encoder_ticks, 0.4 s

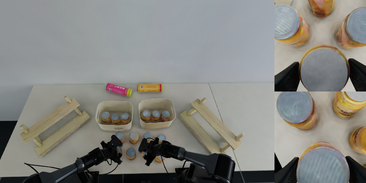R joints 59 77 -36 3 31 -8, 136 -63 108, 16 33 -93, 89 -45 0, 63. L joints -54 64 -24 6 29 -6, 146 126 112, 29 -30 -91, -72 -69 0, 63. Camera -84 21 1085, 57 -3 -82, -4 -100 1
2723,2925,1643,2087,2406,1957,63,1438,2778,1778,2121,2373,1977,63

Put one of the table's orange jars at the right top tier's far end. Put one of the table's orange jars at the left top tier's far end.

2667,2842,1549,2049,2568,2042,22,1560,2709,1710,2062,2510,2089,22
